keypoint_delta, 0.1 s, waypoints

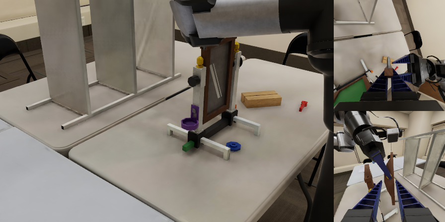R 216 290 1225, -92 3 -40, -40 2 92, 40. L 191 285 1218, 23 70 68, 75 -57 33, 10. Camera 640, 0 45 89, 100 0 0

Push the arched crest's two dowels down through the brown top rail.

R505500504502500495498500503 L501500501493508495507496501
